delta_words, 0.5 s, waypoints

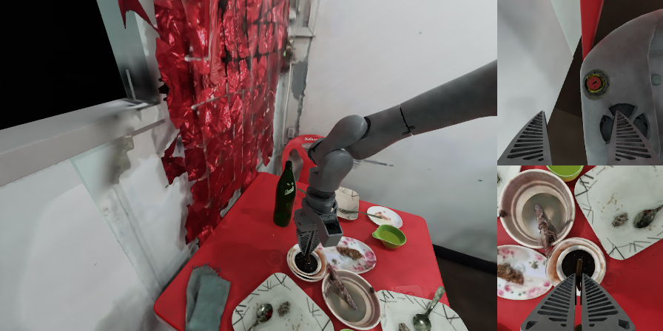R 179 561 383, 0 100 1, -99 0 -15, 8. L -249 951 43, -5 98 18, 100 6 -7, 119. Base. Camera 648, 0 54 84, 100 0 0

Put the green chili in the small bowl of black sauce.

R down 16 near 4 tipaway 0 close 2 L right 0 tipaway 0 B500500500
